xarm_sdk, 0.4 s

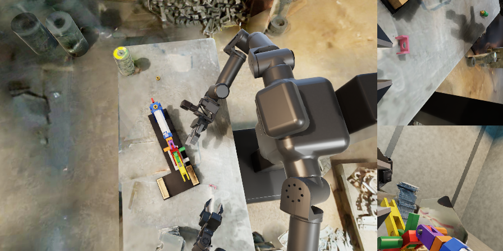R 322 -44 183, 53 84 6, 35 -16 -92, 49. L 242 240 76, -43 -70 -57, -84 54 -4, 42. Camera 364 209 1220, -4 -31 -95, -99 12 0
right.set_servo_cartesian([322.4, -43.9, 183.3, -86.1, -22.4, -33.9])
right.set_gripper_position(391)
left.set_servo_cartesian([242.3, 239.8, 76.3, -176.5, -55.1, -125.9])
left.set_gripper_position(335)

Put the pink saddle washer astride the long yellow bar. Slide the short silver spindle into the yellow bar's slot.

right.set_servo_cartesian([305.3, -28.9, 187.0, -90.7, -47.1, -20.0])
right.set_gripper_position(396)
left.set_servo_cartesian([211.2, 290.5, 146.4, -172.0, -35.3, -146.8])
left.set_gripper_position(320)
